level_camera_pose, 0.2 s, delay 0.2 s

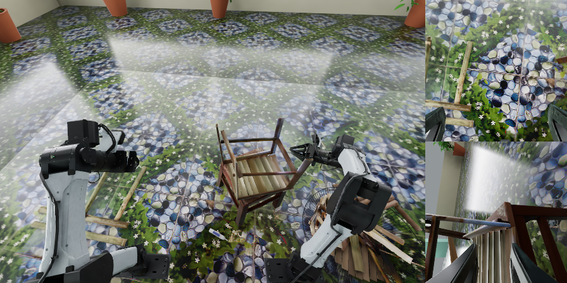R 347 676 471, -77 35 53, 46 88 9, 32. L -326 538 337, 2 87 50, 100 -1 -3, 98. Camera 1002, -2 79 62, 100 2 0
R587669368423535553546588509032 L418635334502587550600499497098

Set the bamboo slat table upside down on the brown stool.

done
